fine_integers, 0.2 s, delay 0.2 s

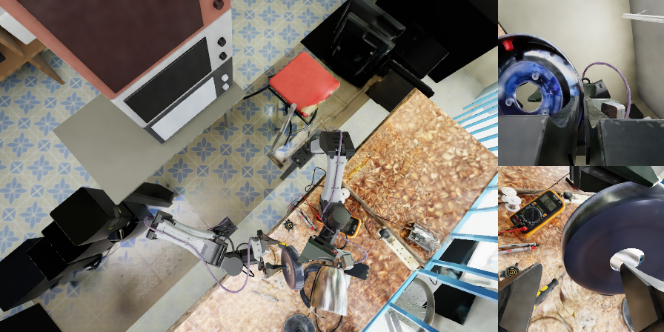R 207 -144 305, 54 84 -8, 76 -45 46, 87. L 259 -103 382, 18 -93 32, -32 26 91, 6. Camera 22 -125 1271, -13 13 -98, 68 73 0
20665,-14354,30476,-15412,-14018,-18668,8700,25932,-10337,38175,12507,-527,3977,562

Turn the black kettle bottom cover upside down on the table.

21847,-13529,31095,-15125,-14053,-19015,8700,25932,-10337,38176,12507,-527,3976,0
